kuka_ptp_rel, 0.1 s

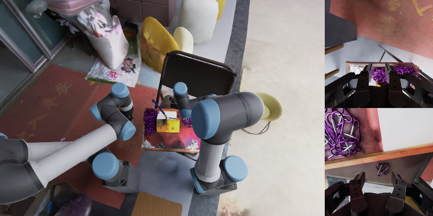R joints -164 -73 127 -158 -97 -154, 462 -70 59, 27 -6 -96, 19 98 0, 52. L joints -223 -119 140 -111 -90 -134, 281 229 172, 0 0 -100, 100 2 0, 26. Camera -176 13 1062, 52 3 -86, 2 -100 -2

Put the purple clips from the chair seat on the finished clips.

R: PTP_REL {A1 -0.05, A2 0.11, A3 0.03, A4 -0.33, A5 0.12, A6 -0.74}
R: GRIP(52.6)
